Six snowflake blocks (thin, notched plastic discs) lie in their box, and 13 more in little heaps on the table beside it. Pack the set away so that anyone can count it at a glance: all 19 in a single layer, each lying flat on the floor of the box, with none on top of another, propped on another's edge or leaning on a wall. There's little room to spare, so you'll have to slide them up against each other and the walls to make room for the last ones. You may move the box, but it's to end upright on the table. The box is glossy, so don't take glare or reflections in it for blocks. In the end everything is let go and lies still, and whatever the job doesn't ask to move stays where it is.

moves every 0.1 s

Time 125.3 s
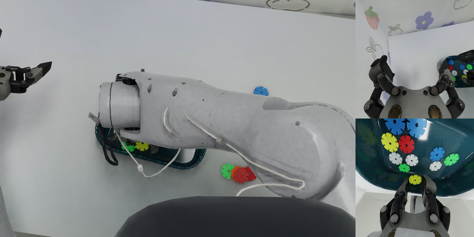C579 R480744283496600491600504504029e539632265 L425702324525558577594503467121e433698206

R501517497499499500490
R501514498
R501512499
R501507499e503510501
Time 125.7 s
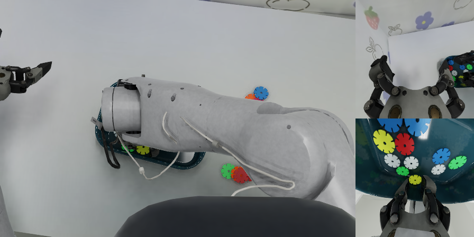C579 R480749282497599490600504505029e538636265 L425702324525558577594503467121e433698206

R501506500e504510501
R499506499
R500505500
R500504501
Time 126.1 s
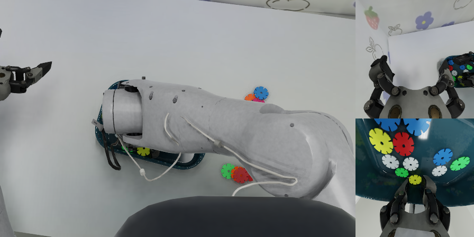C579 R480750281496599490600504504029e539639265 L425702324525558577594503467121e433698206

R500506501
R500505501
R501505501
R501506501
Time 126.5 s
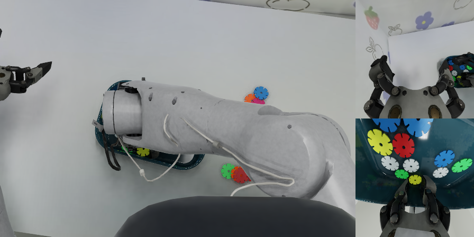C579 R480752281496599490600504504029e539640264 L425702324525558577594503467121e433698206

R501505501
R501502501
hold
hold
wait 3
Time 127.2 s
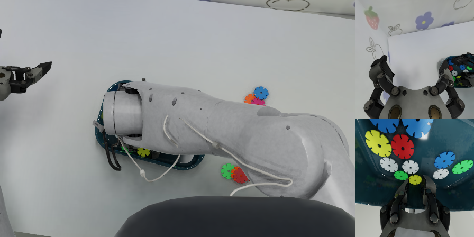C579 R480753281496599490600504504029e538640264 L425702324525558577594503467121e433698206

R500501501500500500514
R500500501500500500505
hold
hold
